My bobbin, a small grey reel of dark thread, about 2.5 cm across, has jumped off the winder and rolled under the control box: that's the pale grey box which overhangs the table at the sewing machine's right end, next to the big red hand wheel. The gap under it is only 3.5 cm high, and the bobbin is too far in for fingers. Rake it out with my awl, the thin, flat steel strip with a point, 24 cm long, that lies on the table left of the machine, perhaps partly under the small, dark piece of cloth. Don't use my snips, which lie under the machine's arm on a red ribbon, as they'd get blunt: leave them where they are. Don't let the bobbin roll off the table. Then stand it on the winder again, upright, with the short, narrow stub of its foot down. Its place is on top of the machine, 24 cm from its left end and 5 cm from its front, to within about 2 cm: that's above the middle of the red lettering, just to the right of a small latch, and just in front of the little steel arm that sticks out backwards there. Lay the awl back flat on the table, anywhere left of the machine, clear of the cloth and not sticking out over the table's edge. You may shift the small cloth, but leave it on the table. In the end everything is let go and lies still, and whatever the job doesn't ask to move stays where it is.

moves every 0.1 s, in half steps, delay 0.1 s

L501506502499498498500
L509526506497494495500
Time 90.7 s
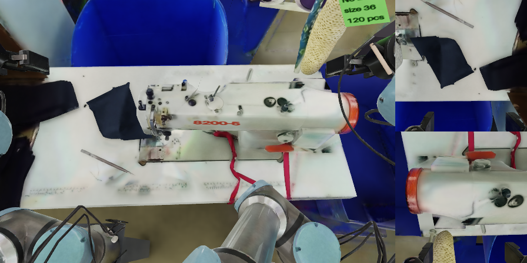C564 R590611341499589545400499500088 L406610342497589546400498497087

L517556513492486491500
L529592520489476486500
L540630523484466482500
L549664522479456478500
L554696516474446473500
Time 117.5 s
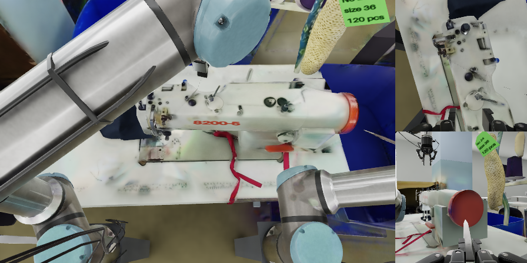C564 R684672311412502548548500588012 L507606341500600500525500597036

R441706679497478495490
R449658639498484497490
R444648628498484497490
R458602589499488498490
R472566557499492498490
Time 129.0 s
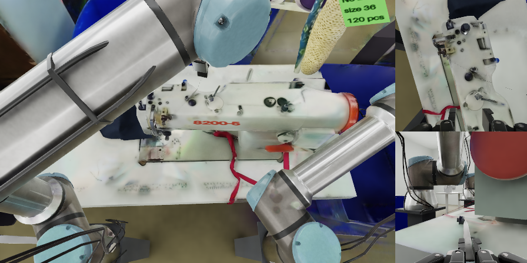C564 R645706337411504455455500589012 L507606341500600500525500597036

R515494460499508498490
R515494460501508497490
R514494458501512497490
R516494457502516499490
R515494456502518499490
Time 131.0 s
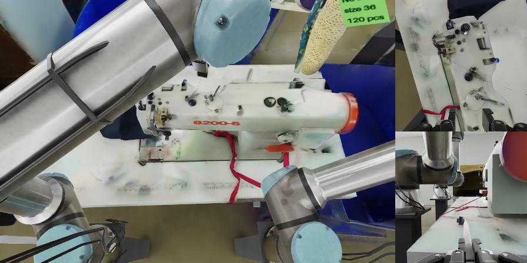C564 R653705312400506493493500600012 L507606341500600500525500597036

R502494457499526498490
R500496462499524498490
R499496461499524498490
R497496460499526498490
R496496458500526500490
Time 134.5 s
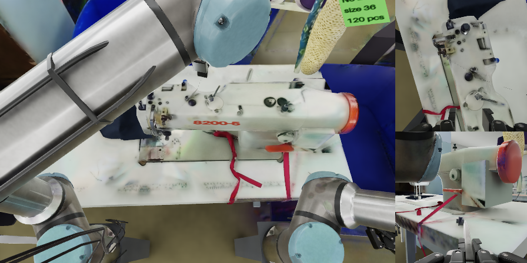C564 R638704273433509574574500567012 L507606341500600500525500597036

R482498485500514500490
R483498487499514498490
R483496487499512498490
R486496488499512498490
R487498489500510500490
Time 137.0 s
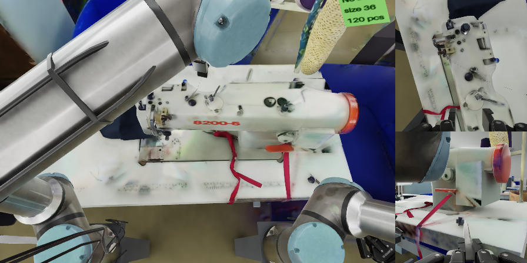C564 R631703267448510585585500553012 L507606341500600500525500597036

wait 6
R508494505502500503490
R517488508505498504490
R528466518506492506490
R537446526509488506490
R545410538510482508490
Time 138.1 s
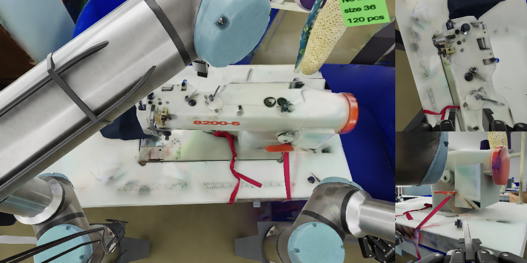C564 R633701268447509584585500553012 L507606341500600500525500597036

R551378546510476508490
R553352552507472507490
R553334557506468506490
R540368546505476504490
R537368545504476502490
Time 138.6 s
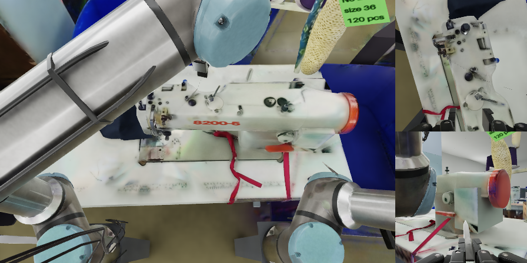C564 R640684274437503577577500563012 L507606341500600500525500597036

R535368546504476502490
R538354554504472502490
R540340562504470502490
R528374551501476502490
R526370559501478502490
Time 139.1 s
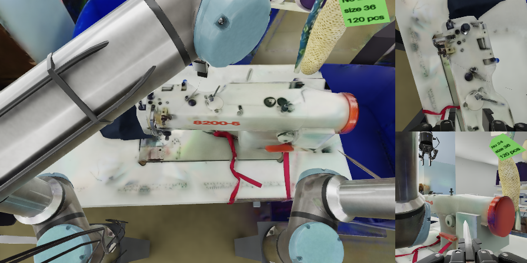C564 R647661282426501567567500574012 L507606341500600500525500597036

R523366568501478502490
R523354580501476502490
R522344590500474500490
R516378572500478500490
R515388566500480500490
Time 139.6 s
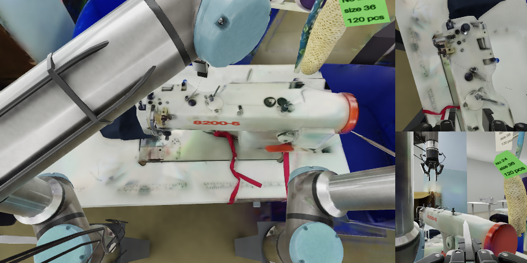C564 R650642292419500559559500581012 L507606341500600500525500597036

R511398561500482500490
R511414552500486500490
R509426546500488500490
R507450531500492500490
R505470520
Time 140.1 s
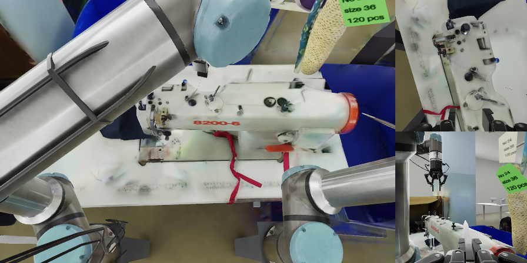C564 R652628300414500551551500586012 L507606341500600500525500597036

R503484512
R501492506
R502498503
hold
hold
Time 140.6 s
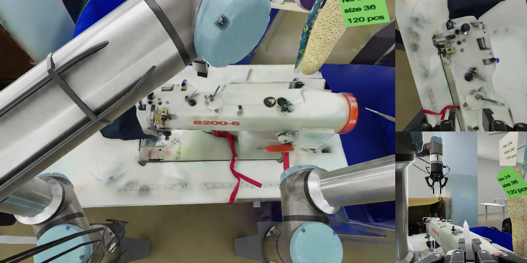C564 R652625302413500550550500587012 L507606341500600500525500597036

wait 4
R487496513
R450484552500496500490
R390466604500492500490
R317448656500486500490
R335454636501488502490
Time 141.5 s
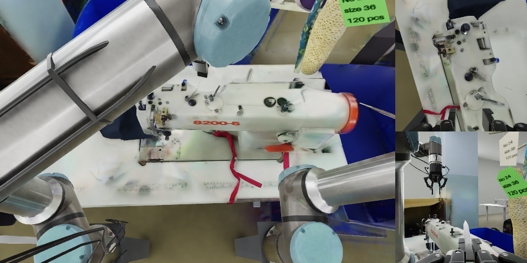C564 R645623310412500548548500588012 L507606341500600500525500597036

R272448656501484502490
R321462614501488502490
R253458625501484502490
R304470589500488500490
R232470591500484500490
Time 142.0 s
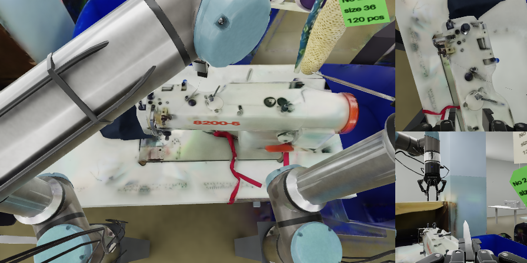C564 R617616329409499542542500591012 L507606341500600500525500597036

R290478563502488499490
R225482553500484500490
R288488533500488500490
R234494517500486500490
R297498505500488500490
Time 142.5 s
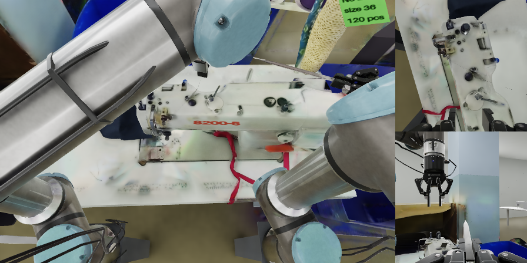C564 R578613340406499535535500594012 L507606341500600500525500597036

R259504485500486500490
R251512464500486500490
R302512466500488500490
R316516455500488500490
R361514461500492500490
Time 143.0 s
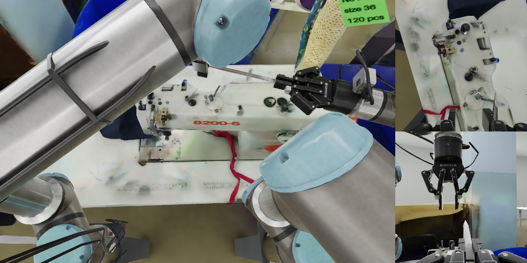C564 R544614337404499528528500596012 L507606341500600500525500597036

R404510469500494500490
R438506479
R467502488
R482502494
R491500496
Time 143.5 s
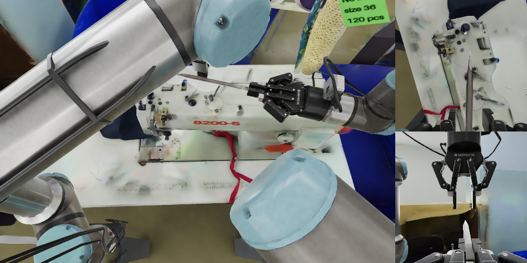C564 R533615334403499526526500597012 L507606341500600500525500597036

R496500498
hold
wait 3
R488476503
R476452507
R466430509
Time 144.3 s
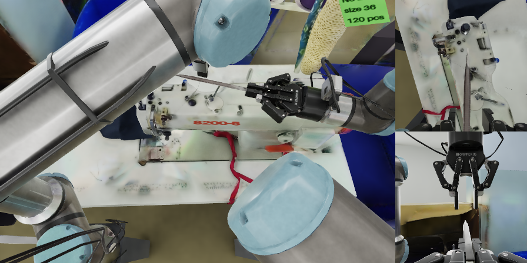C564 R532615334403499526526500597012 L507606341500600500525500597036

R458416512
R466432509
R476452507
R486472504
R493486504
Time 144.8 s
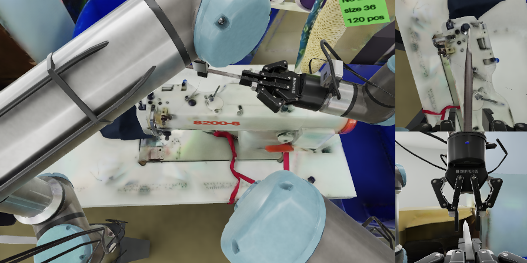C564 R527605335403499526526500597012 L507606341500600500525500597036

R497492502
R498496501
hold
hold
L500500500500500500464
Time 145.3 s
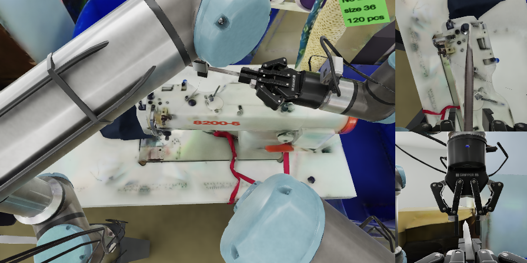C564 R526604335403499526526500597012 L507606341500600500525500597036

L500500500500500500464
L500500500500500500464
hold
L500500500500500500478
L500500500500500500488
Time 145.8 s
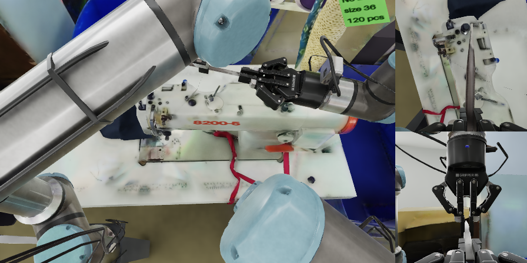C564 R526603335403499526526500597012 L507606341500600500525500597012

L500500500500500500488
L500500500500500500488
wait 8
R501500502500500500540
R501500502500500500540
R501500502500500500540
R500500500500500500540
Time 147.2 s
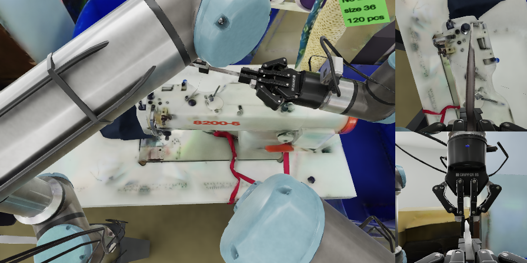C564 R526604335403499526526500597017 L507606340500600500525500597011

R501500502500500500540
R501500502500500500540
R501500502500500500538
R500500500500500500536
R500500500500500500528
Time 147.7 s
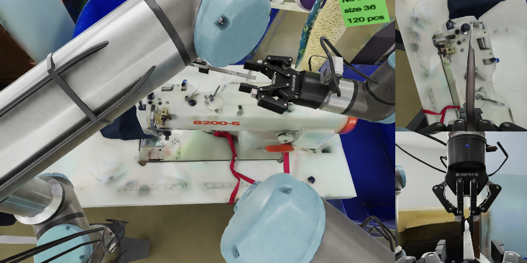C564 R526604335403499526526500597066 L507606341500600500525500597011

R500500500500500500515
hold
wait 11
L498510515
L491542562500496500490
L474592633500492500490
